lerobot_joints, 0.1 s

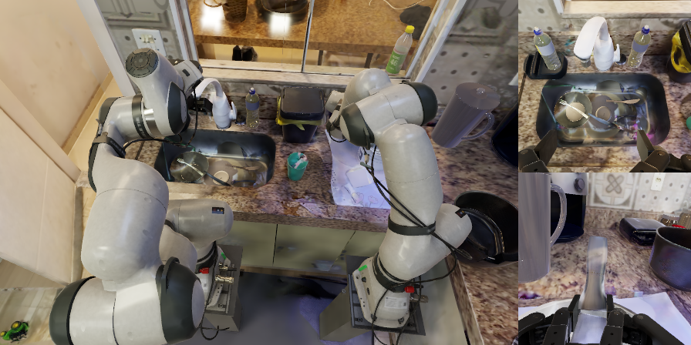R joints 38 41 -29 -107 -43 101 132, 532 -430 338, -24 -91 -33, -97 22 10, 33. L joints 7 -64 3 -162 -3 128 11, 355 356 594, 52 -1 -85, -1 -100 0, 89. Camera -316 74 1241, 57 6 -82, 9 -100 -1
{"right_j1.pos": 37.5, "right_j2.pos": 40.6, "right_j3.pos": -28.9, "right_j4.pos": -106.7, "right_j5.pos": -43.4, "right_j6.pos": 100.8, "right_j7.pos": 132.4, "right_grip.pos": 37, "left_j1.pos": 7.4, "left_j2.pos": -64.5, "left_j3.pos": 3.4, "left_j4.pos": -162.3, "left_j5.pos": -2.8, "left_j6.pos": 128.5, "left_j7.pos": 10.8, "left_grip.pos": 100}

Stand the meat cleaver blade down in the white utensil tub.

{"right_j1.pos": 36.0, "right_j2.pos": 42.8, "right_j3.pos": -27.8, "right_j4.pos": -105.6, "right_j5.pos": -41.3, "right_j6.pos": 102.4, "right_j7.pos": 132.5, "right_grip.pos": 53, "left_j1.pos": 7.4, "left_j2.pos": -64.5, "left_j3.pos": 3.4, "left_j4.pos": -162.3, "left_j5.pos": -2.8, "left_j6.pos": 128.5, "left_j7.pos": 10.8, "left_grip.pos": 100}
